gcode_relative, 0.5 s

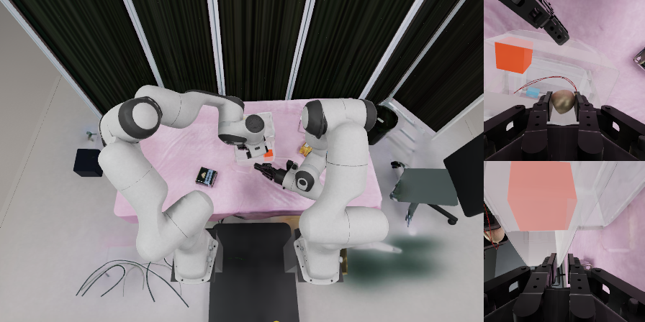R 383 -19 131, 51 84 -20, -11 -17 -98, 14. L 443 19 228, 27 3 -96, -32 94 -6, 27. Camera -193 35 1323, 45 2 -89, 1 -100 -2

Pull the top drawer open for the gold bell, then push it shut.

T1 G91 G1 X-6.5 Y-0.6 Z-0.1 A0.0 B0.0 C0.0 S0.5
T2 G91 G1 X3.9 Y0.1 Z0.2 A0.1 B0.1 C-0.3 S0.2
